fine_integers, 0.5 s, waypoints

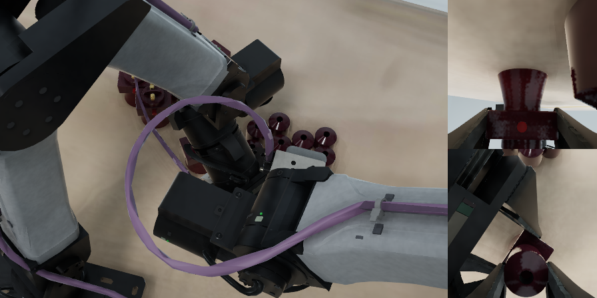R 115 -1 79, 44 -1 -90, -2 -100 0, 28. L 126 7 40, -42 -58 -69, 82 -58 -1, 47. Camera -117 2 711, 45 12 -89, 25 -97 0
11467,-136,7905,30564,-353,7140,2809,12642,696,3999,23094,12076,-9953,4691

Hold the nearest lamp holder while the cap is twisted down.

11473,-199,8543,30790,-442,7234,4402,12459,1058,3421,23368,12192,-9847,140
